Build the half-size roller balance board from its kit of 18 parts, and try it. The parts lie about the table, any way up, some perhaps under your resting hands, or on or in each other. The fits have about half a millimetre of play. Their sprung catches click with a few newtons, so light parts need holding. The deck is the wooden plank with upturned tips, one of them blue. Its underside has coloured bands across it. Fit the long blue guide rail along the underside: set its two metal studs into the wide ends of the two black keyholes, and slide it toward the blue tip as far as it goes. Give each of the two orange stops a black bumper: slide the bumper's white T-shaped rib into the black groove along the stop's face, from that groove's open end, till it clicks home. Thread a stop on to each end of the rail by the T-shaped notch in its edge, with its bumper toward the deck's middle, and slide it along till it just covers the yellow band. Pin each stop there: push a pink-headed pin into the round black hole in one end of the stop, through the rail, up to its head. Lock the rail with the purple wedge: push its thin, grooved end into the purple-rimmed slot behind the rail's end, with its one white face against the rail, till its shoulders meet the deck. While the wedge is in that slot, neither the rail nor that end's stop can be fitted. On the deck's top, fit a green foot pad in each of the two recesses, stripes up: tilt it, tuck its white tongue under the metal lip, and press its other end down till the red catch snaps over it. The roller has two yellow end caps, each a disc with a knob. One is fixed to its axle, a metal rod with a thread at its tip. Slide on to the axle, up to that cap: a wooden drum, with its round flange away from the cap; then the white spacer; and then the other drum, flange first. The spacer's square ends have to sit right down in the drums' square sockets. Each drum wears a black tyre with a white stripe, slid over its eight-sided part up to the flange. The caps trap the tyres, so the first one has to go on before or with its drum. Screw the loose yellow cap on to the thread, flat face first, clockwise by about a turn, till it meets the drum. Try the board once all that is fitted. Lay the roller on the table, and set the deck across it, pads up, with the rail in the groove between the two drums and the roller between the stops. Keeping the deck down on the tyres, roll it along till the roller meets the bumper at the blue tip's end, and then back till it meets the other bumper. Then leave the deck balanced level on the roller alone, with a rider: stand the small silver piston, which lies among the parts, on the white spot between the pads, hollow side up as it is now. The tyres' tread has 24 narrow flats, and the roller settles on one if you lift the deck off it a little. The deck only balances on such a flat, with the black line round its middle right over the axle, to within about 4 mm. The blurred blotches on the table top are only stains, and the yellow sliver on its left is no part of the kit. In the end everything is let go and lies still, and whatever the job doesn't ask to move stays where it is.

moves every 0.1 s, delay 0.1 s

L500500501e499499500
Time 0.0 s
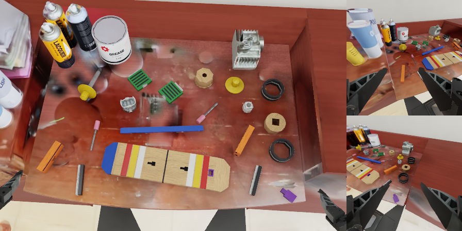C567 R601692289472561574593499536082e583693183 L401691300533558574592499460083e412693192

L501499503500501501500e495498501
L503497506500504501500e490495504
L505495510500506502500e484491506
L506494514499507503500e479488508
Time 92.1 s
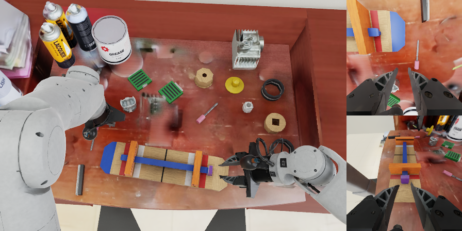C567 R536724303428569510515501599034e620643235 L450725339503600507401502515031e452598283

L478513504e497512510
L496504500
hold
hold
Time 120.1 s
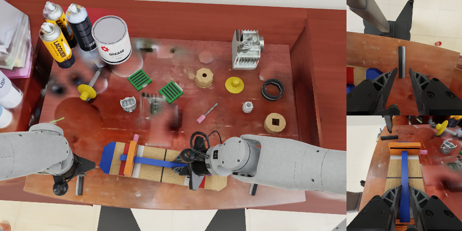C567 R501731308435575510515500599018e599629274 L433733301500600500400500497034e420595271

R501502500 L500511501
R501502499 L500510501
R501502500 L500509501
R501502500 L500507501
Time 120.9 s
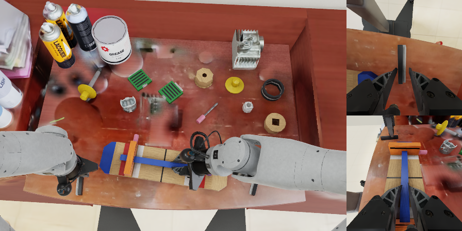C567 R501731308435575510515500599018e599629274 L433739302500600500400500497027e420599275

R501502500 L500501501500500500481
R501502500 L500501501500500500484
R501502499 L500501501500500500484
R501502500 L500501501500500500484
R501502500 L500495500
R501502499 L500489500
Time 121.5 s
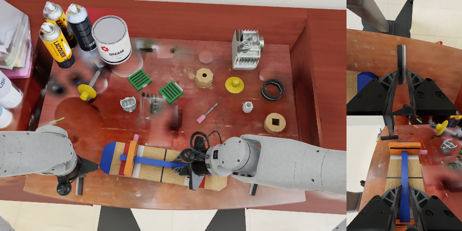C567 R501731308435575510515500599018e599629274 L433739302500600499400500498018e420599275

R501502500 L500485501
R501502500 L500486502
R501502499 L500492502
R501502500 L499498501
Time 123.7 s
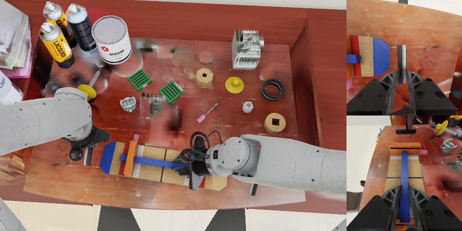C567 R501731308435575510515500599018e599629274 L442730326494600501400494506018e426601281

R501502500 L550490545500506497490e515521523
R501502500 L544492532499504496490e512518518
R501502499 L529496519500502497490e508512511
R501502499 L512499508e503505505
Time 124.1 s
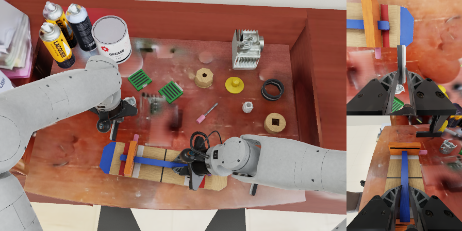C567 R501731308435575510515500599018e599629274 L461725341499600500401498513018e431608289

R501502500 L502500501
R501502500
R501502500
R501502500
R501502499
R501502500
R501502500
R501502499
R501502500
R501502500
R501502500
R501502500
R501502499
R501502499 L517502501e510502505
R501502500 L549506499500502500490e527506512
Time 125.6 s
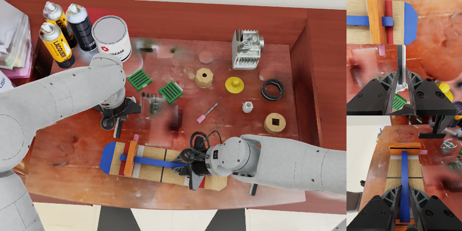C567 R501731308435575510515500599018e599629274 L463725342499600501401499513018e433610290

R501502500 L559508495499503500490e532508513
R501502500 L533506494e518505507
R501502500 L507503499
R501502499
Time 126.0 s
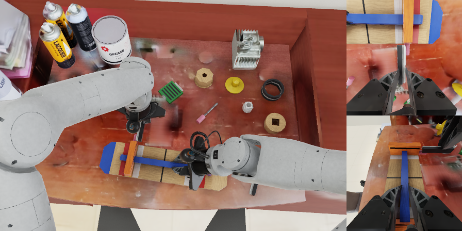C567 R501731308435575510515500599018e599629274 L479727341499600500401499515018e441612293

R501502500
R501502500
R501502500
R501502500
R501502499
R501502499
R501502500
R501502500
R501502500
R501502500
R501502499
R501502499 L500500498501501500490
R501502500 L499500497
R501502500 L500499496
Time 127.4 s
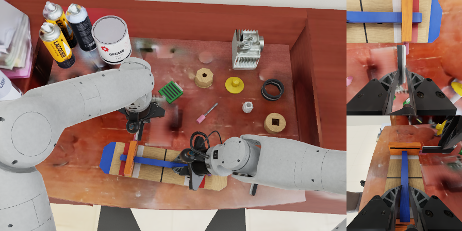C567 R501731308435575510515500599018e599629274 L479728340499600501401498516018e441612293

R501502500 L501499499
R501502500
R501502499
R501502499
R501502500
R501502500
R501502500
R501502500
R501502499
R501502500
R501502500
R501502499
R501502500
R501502500 L500500500
R501502499 L499500501
R501502500
R501502500
R501502499
R501502500
R501502500
R501502499
R501502500
R501502500
R501502499
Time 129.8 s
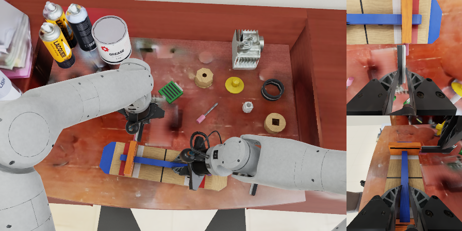C567 R501731308435575510515500599018e599629274 L479727340499600501401499516018e441611293

R501502500
R501502500
R501502499
R501502500
R501502500 L500500498
R501502499 L500500497
R501502500 L500500496
R501502500 L500499497
R501502499 L500499497
R501502499
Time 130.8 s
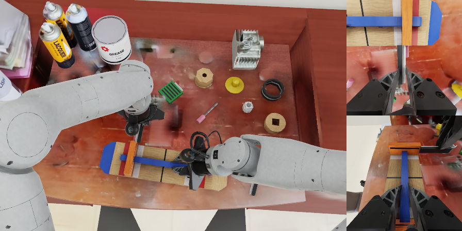C567 R501731308435575510515500599018e599629274 L479728339499600500401499516018e440611292

R501502500 L499500498
R501502500 L499500497
R501502500 L500499497
R501502500 L500500496
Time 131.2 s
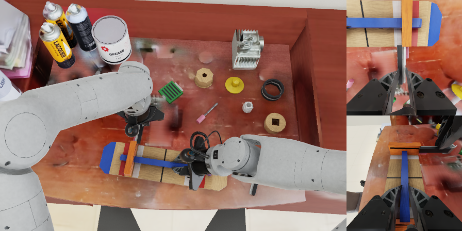C567 R501731308435575510515500599018e599629274 L479727338499600501401499516018e440610292

R501502499 L499500496
R501502499 L499500497
R501502500
R501502500
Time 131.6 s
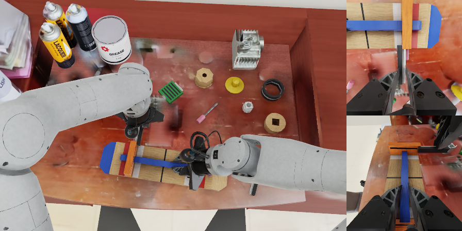C567 R501731308435575510515500599018e599629274 L478727337499600501401499516018e439610291

R501502500
R501502500
R501502499
R501502499
R501502500
R501502500
R501502500
R501502500
R501502499
R501502499
R501502500
R501502500 L500500494
R501502500 L499500488500500499490
R501502500 L498500485
R501502499 L499499491
R501502499 L500499490
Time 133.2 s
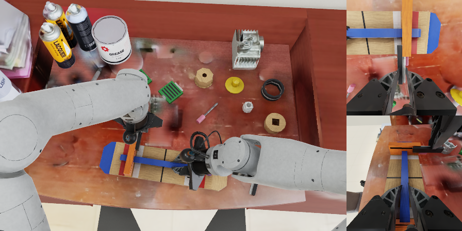C567 R501731308435575510515500599018e599629274 L478727333500600500401500516018e438608290

R501502500 L500500488
R501502500 L499500485
R501502500 L499499491
R501502500 L500499496499501499514
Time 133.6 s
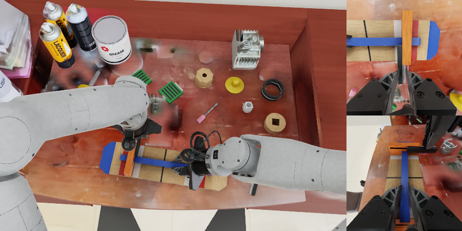C567 R501731308435575510515500599018e599629274 L477727328500600501401500516018e436607289

R501502499 L500499500500501499514
R501502500 L501500501500500499511
R501502500
R501502499
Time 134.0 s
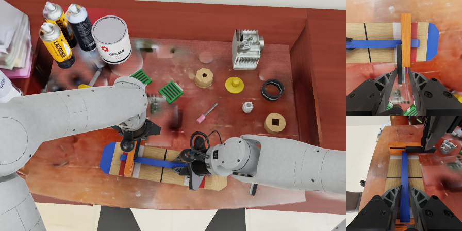C567 R501731308435575510515500599018e599629274 L477727328500600500401500516030e436607289

R501502500
R501502500
R501502499 L501500506
R501502500 L501500512
R501502500 L501501515
R501502499 L502501514500500501500
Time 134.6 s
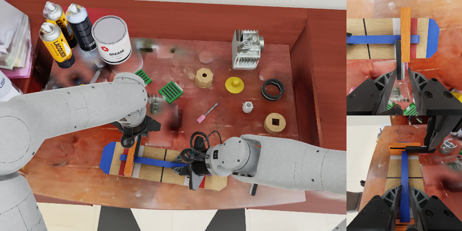C567 R501731308435575510515500599018e599629274 L477727331501600500401501516030e436607290

R501502500 L502501509
R501502500 L502500509
R501502499 L501500512
R501502500 L501500515
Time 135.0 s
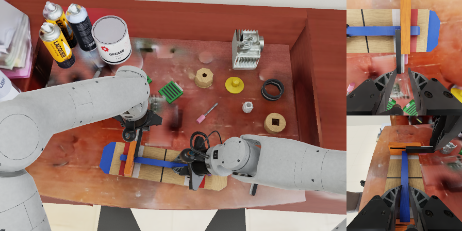C567 R501731308435575510515500599018e599629274 L478727336500600500401500516030e438609291

R501502500 L502501514
R501502499 L502501509
R501502500 L497501503
R501502500 L492500499
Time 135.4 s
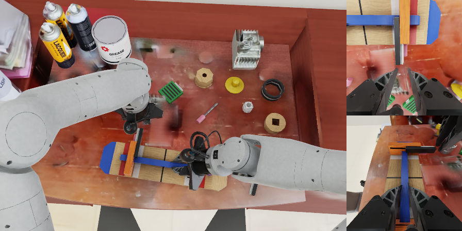C567 R501731308435575510515500599018e599629274 L478728340500600500401500516030e439611292

R501502499 L493500493
R501502500 L497500488
R501502500 L499499488
R501502499 L498499490
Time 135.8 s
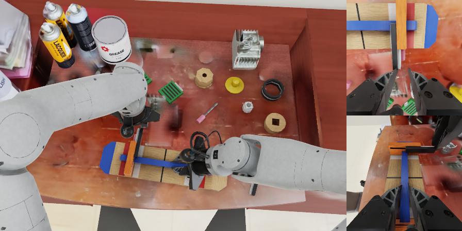C567 R501731308435575510515500599018e599629274 L476728337500600500401500516030e437610292

R501502500 L498499490
R501502500 L497500490
R501502499 L497500491
R501502499 L498500492
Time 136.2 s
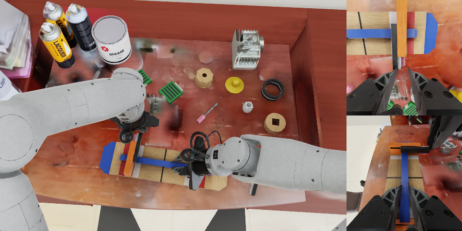C567 R501731308435575510515500599018e599629274 L475728333500600500401500516030e436608290

R501502500 L498499493
R501502500 L498499493
R501502499 L498500493
R501502499 L498500494
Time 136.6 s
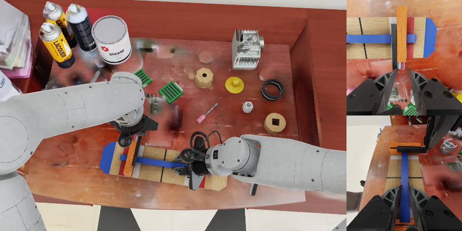C567 R501731308435575510515500599018e599629274 L475728330500600500401500516030e435607289

R501502500 L498500495
R501502500 L498500496
R501502500 L499500496
R501502500 L499500496
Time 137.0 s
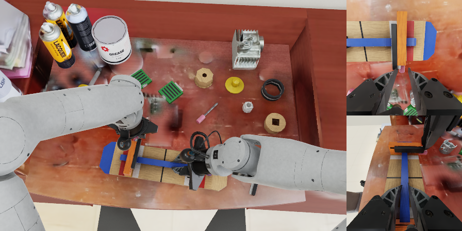C567 R501731308435575510515500599018e599629274 L475728329500600500401500516030e434607289

R501502499 L498500496
R501502499 L498500496
R501502500 L499500496
R501502500 L499500496
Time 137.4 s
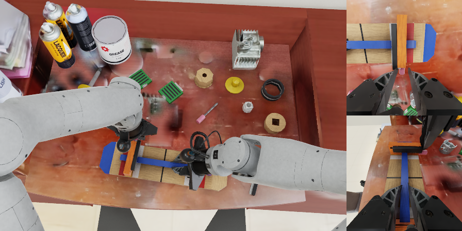C567 R501731308435575510515500599018e599629274 L474728327500600500401500516030e434606288

R501502500 L498500496
R501502500 L498500497
R501502499 L499500497
R501502499 L499500496
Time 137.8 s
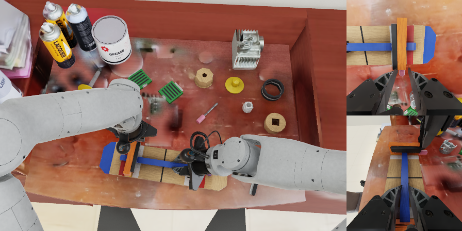C567 R501731308435575510515500599018e599629274 L474728326500600500401500516030e433606288

R501502500 L499500496
R501502500 L498500496
R501502500 L498500498
R501502499
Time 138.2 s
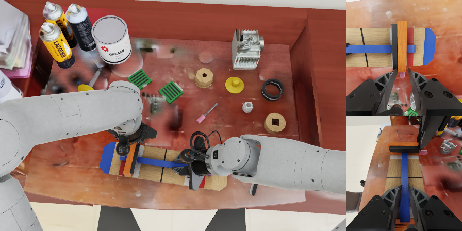C567 R501731308435575510515500599018e599629274 L474728325500600500401500516030e433606287

R501502499
R501502500
R501502500
R501502499
R501502499
R501502500
R501502500
R501502499
R501502499
R501502500
R501502500
R501502500
R501502500 L501500503
R501502499 L501500506
R501501500 L501494505
R501499500 L502487503
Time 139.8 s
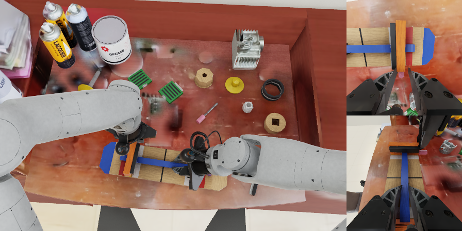C567 R501731308435575510515500599018e599629274 L473728326500600499401500516030e433605287

R501498500 L502483504
R500497500 L502483503
R500497500 L502484503
R500496500 L502484503
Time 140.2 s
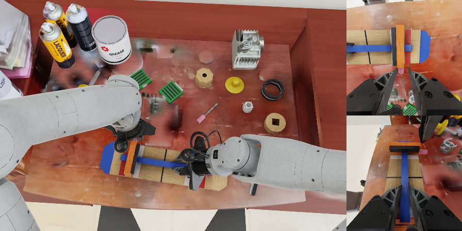C567 R502731308435576510515500599018e599629274 L473721326499600499401499516030e433602285

R499495500 L502483503
R499494500 L503485503
R501495506 L503491503
R503496512500501501490 L502496503
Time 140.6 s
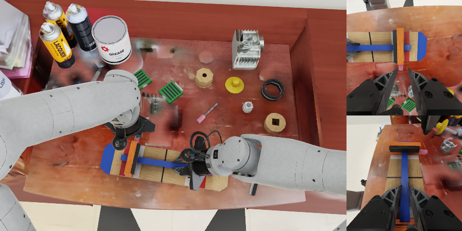C567 R502730308436576509515501599018e599629274 L473717326499600499401499516030e432600283

R504496517 L502498502
R504496517501502501490 L502498502
R503496516 L502498502
R502496513 L502499502
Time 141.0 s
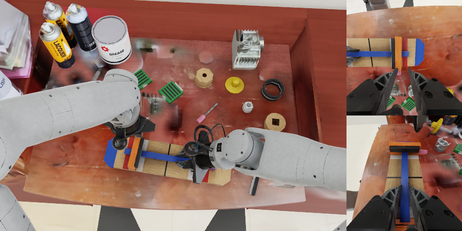C567 R505730314436576510517501599018e599629274 L473716326499600500401500516030e432600282

R502497513501501501490 L501499502
R502497515501502501490
R503496515
R503496515e496496503
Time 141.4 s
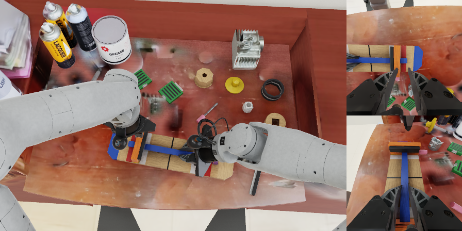C567 R507730318436576512519501598018e599629274 L474716326500600500401500516030e432600282

R503496515501501501490e495496503
R503496514
R502499512500501501490
R500503510
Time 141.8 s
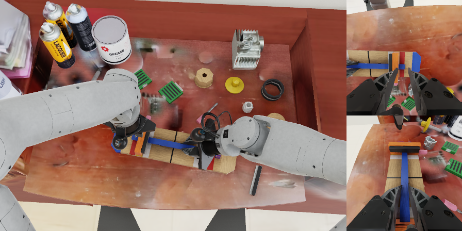C567 R509730323436576513520500598018e597628275 L474716326500600500401500516030e432600282

R500503507
R500501504501501501514
R500501503501501500513
R500500502500501500510
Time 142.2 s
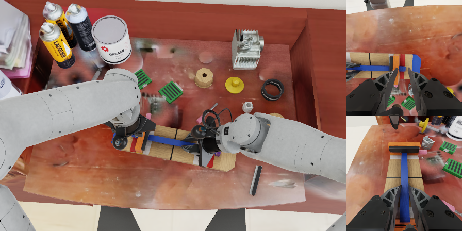C567 R509731325435575513520500598024e597629276 L474716326500600500401500516030e432600282

R500500500
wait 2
R503497500
R505495499
R505493499
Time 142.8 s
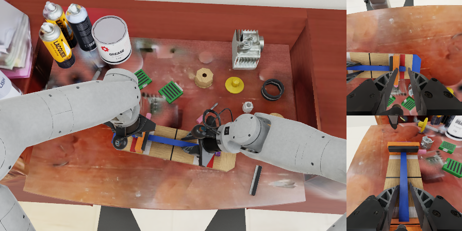C567 R510731325435575514521501598029e597629276 L474716326500600500401500516030e432600282

R505494499
R504495499
R504495499
R504495499
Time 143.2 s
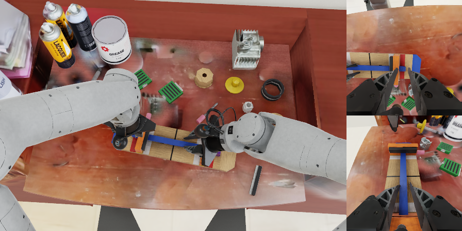C567 R511729325435575514521501598029e599628274 L474716326500600500401500516030e432600282

R504496499
R503497499
R502497499
R503497499
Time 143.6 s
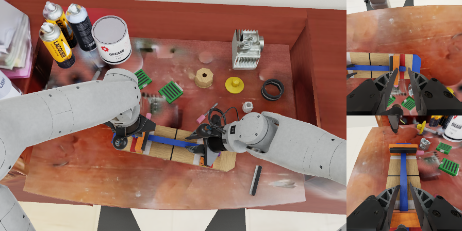C567 R513727325435575514521501598029e600627273 L474716326500600500401500516030e432600282

R503497499
R502497499
R502497499
R502497499
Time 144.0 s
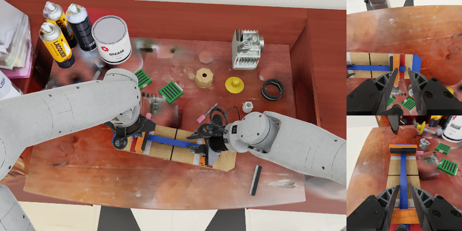C567 R513726325435575514521501598029e600627272 L474716326500600500401500516030e432600282

R502497499
R502497499
R503498499
R503498499
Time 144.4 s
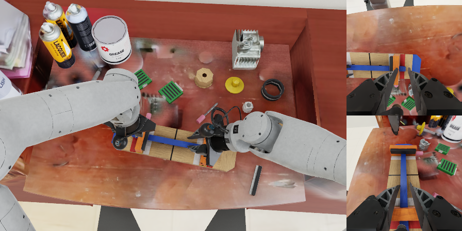C567 R514725324435575514521501598029e601626271 L474716326500600500401500516030e432600282

R502497499
R502497500
R501498500
hold
